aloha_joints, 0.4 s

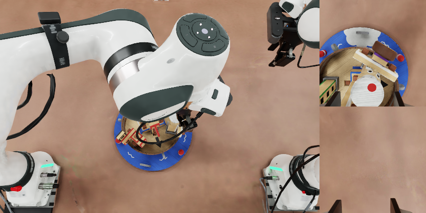R joints 3 -24 14 -144 7 120 -69, 390 -396 272, 0 0 -100, 99 -15 0, 65. L joints 50 -15 -120 -104 -13 110 1, 161 -48 312, -1 0 -100, -92 -39 0, 69. Camera 0 1 849, 32 1 -95, 1 -100 0
[0.870, -0.263, -2.092, -1.813, -0.234, 1.922, 0.024, 0.78, 0.049, -0.415, 0.250, -2.511, 0.123, 2.096, -1.205, 0.74]

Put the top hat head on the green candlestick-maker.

[0.853, -0.238, -2.073, -1.761, -0.203, 1.852, 0.005, 0.79, 0.049, -0.415, 0.250, -2.511, 0.123, 2.096, -1.205, 0.74]
